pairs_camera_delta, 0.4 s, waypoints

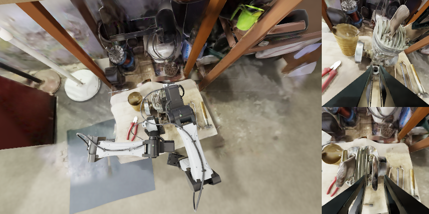R 47 -43 629, -9 -30 95, 98 -21 3, 39. L -31 78 672, 1 -69 72, 94 -23 -24, 16. Camera 877, 0 -26 -97

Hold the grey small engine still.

R: position x=+1 y=+1 z=-2 rotation rx=+0.1 ry=-0.8 rz=+2.1 grip=+1 | L: position x=-37 y=-20 z=-5 rotation rx=-11.7 ry=-7.0 rz=+16.3 grip=-16
